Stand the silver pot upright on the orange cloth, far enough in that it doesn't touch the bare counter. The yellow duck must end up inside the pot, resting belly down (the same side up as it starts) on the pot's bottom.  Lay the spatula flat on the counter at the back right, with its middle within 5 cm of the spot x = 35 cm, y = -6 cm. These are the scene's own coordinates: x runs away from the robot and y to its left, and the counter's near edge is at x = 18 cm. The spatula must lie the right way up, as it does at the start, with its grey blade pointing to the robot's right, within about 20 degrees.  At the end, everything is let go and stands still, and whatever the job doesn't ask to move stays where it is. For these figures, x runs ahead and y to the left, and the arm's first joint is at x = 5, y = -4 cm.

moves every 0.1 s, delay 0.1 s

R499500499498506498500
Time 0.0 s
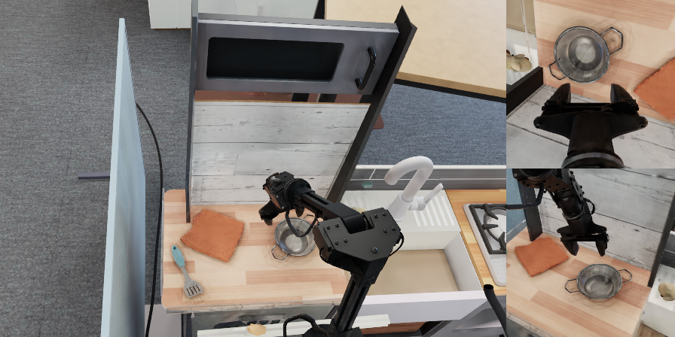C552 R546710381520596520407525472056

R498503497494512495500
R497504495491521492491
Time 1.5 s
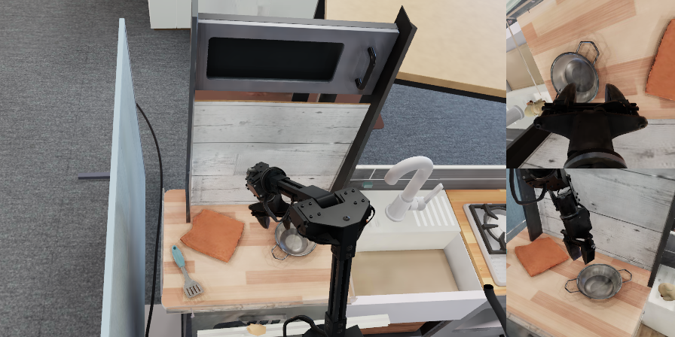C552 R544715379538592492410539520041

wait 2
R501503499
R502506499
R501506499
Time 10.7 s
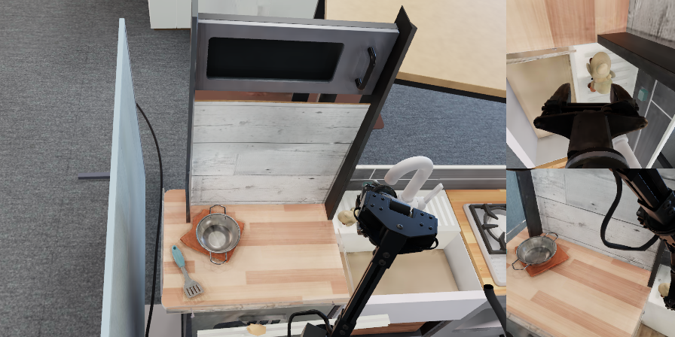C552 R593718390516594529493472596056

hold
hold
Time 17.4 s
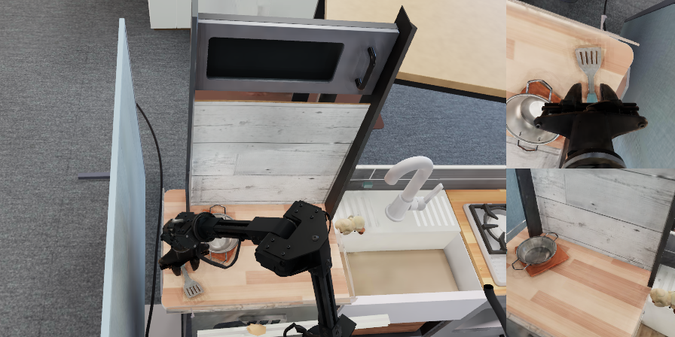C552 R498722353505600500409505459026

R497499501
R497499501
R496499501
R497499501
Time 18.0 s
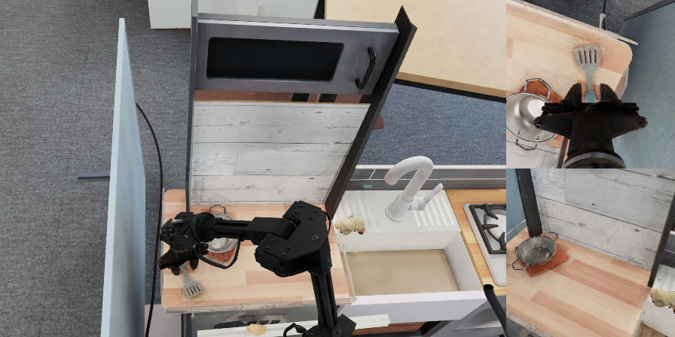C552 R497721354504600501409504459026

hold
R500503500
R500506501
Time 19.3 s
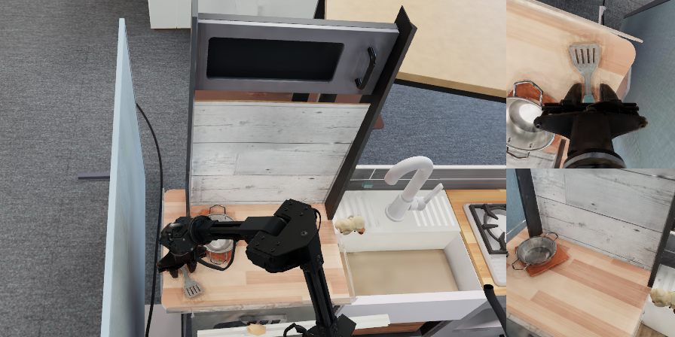C552 R496727354503600502409504458026

R502507499
R502508499
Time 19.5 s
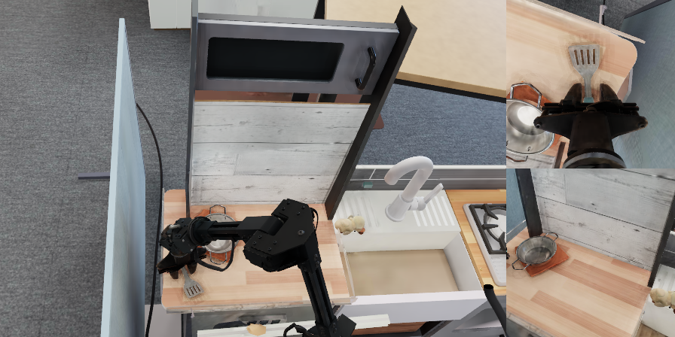C552 R496728354503600502409504458026

R502506499
R502506499
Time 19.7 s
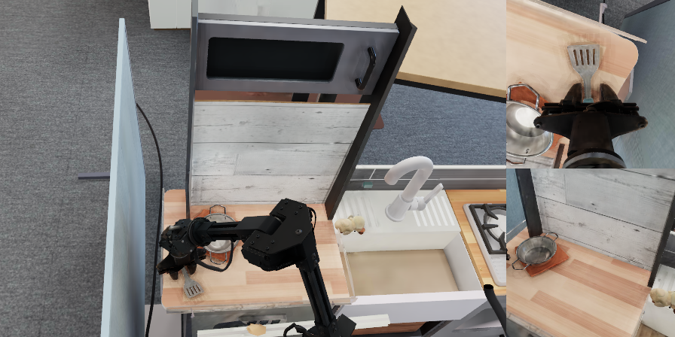C552 R496729354503600502409504458026

R500500500
R500500500
R502502499
R502502499
R502502500500500500491
R502503499500500500491
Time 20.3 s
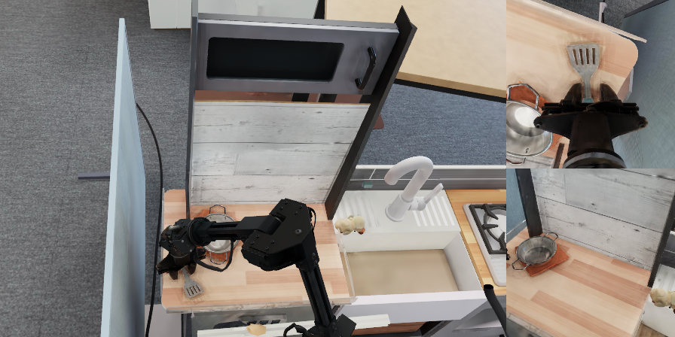C552 R496729355503600502409503458024

R502503499499500499477
R501502499500500499482
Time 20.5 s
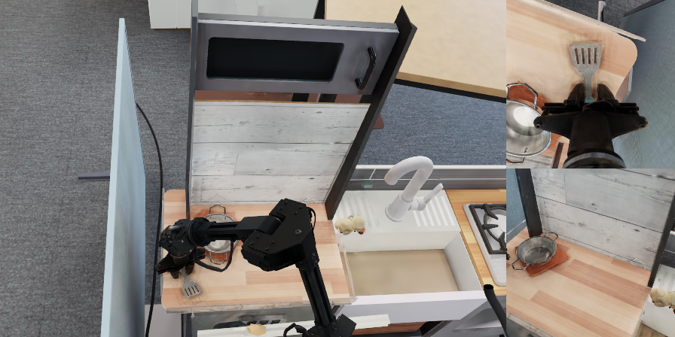C552 R496729355502600503409503458012

R502502500500501499489
R502502499499500499489
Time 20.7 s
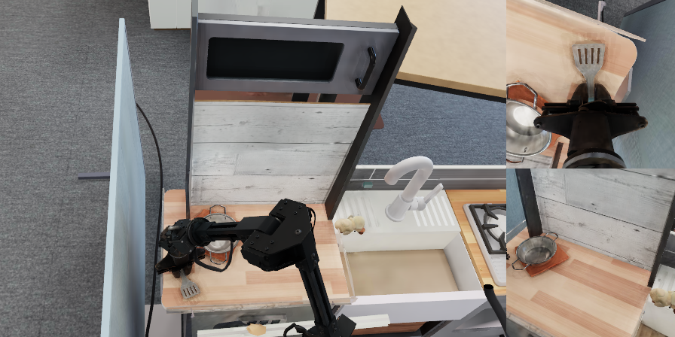C552 R496729355502600503410503457012

R501501500500500500490
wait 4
R500487500
R500474500
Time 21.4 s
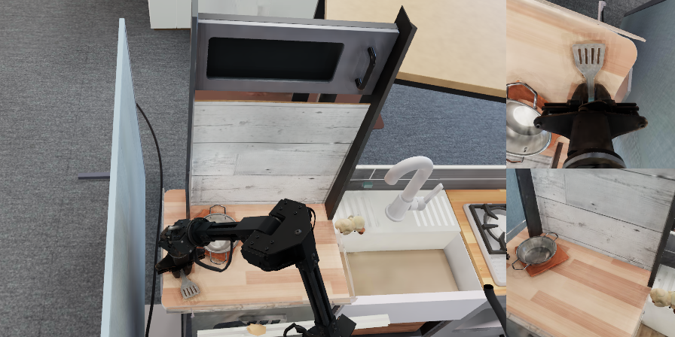C552 R496729354503600503410503457012

R511463505500494500490
R521457511500487501490
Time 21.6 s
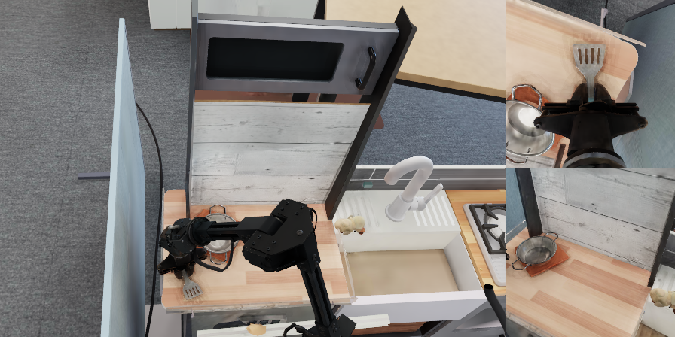C552 R497724354505600502412505453012

R538470520501479502490
R553486526501474501490
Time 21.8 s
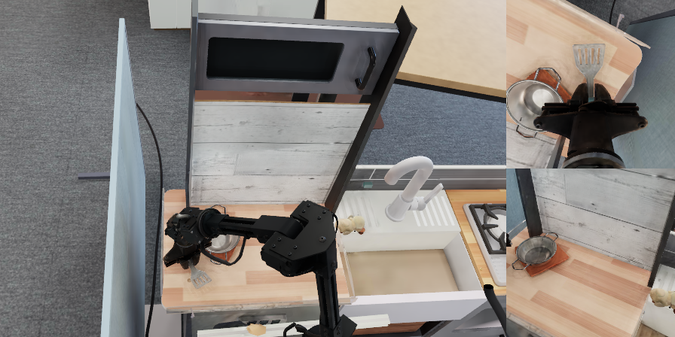C552 R504717358505600503422506438012

R559494526500474501490
R558495526500475501490
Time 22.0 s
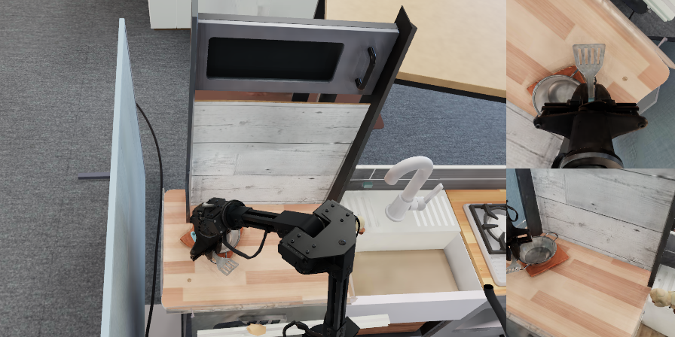C552 R516717363505600503438506421012

R557496527500475501490
R557497526500474502490
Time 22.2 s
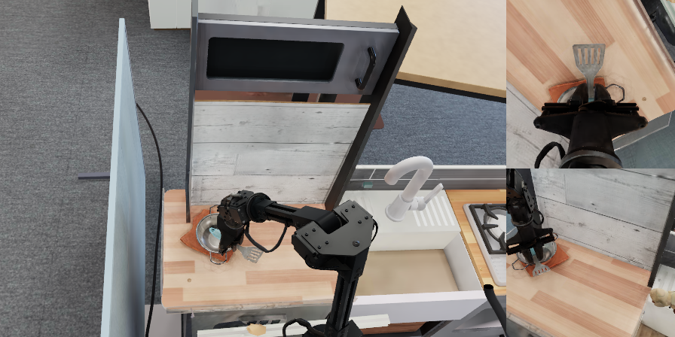C552 R527717369505600503457505410012

R557498526501474502490
R558498526501475502490
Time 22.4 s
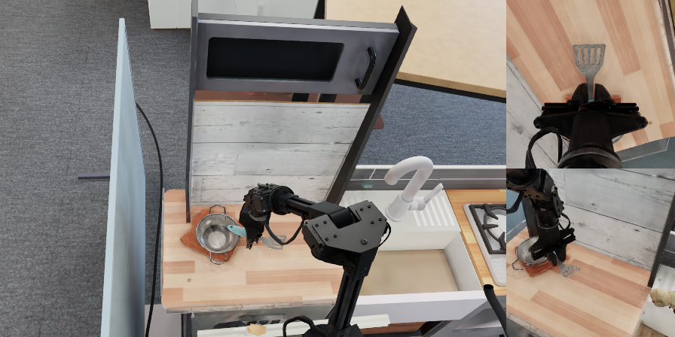C552 R538717374503600504479504402012

R554503524501476501490
R551508523501476501490
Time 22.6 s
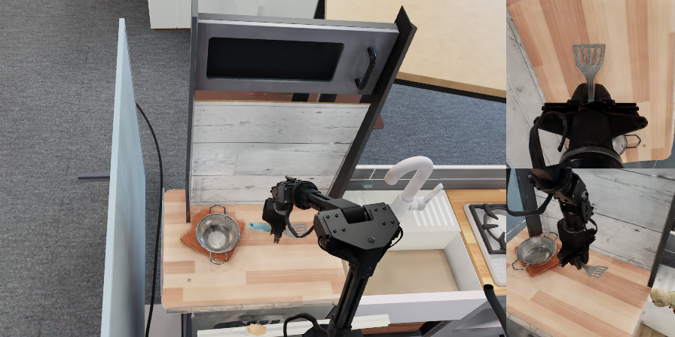C552 R549717378502600505500505400012

R532520516500488502490
R516529509
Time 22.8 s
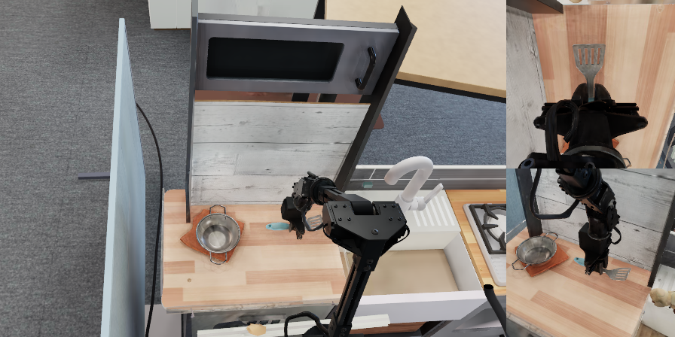C552 R557720382500600505511505401012

R504525503
R500517501
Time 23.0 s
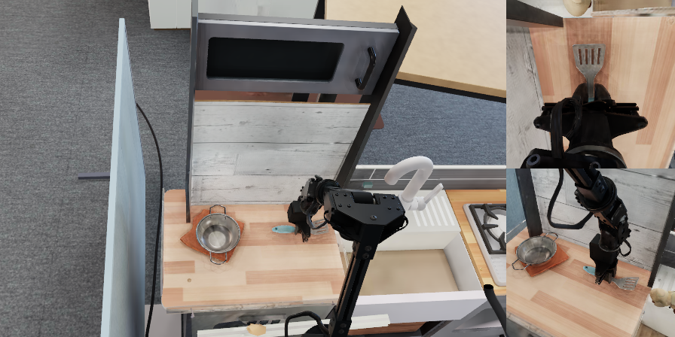C552 R558727382500600503511503401012

R499506502502500500514
R499500502501500500512
